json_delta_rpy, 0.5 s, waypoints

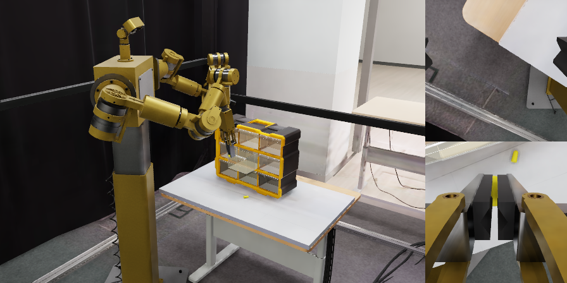R 416 -31 230, 17 18 -97, 61 -79 -4, 4. L 359 482 197, 4 -2 -100, 3 -100 2, 91. Camera 518 -1773 921, -10 93 -34, 99 11 0

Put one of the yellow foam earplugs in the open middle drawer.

{"right": {"position": {"x": 33.3, "y": 75.2, "z": 17.8}, "rotation": {"roll": 1.1, "pitch": -4.5, "yaw": 17.2}, "grip": 0.02}, "left": {"position": {"x": -0.1, "y": 0.2, "z": -0.1}, "rotation": {"roll": 0.0, "pitch": 0.0, "yaw": -0.1}}}
